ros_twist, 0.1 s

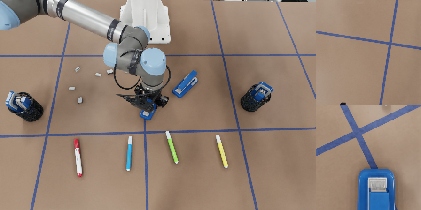R 480 18 18, -1 0 -100, -44 -90 0, 54. L 480 834 251, 2 5 -100, 11 -99 -5, 88. Camera 852 -10 807, -42 6 -91, 5 100 5

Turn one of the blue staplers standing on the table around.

right_twist: {linear: {x: 0.000, y: 0.000, z: 0.000}, angular: {x: 0.00, y: 0.00, z: 0.00}}
right_gripper: {position: 0.020}
left_twist: {linear: {x: 0.000, y: 0.000, z: 0.000}, angular: {x: 0.00, y: 0.00, z: 0.00}}
left_gripper: {position: 0.088}
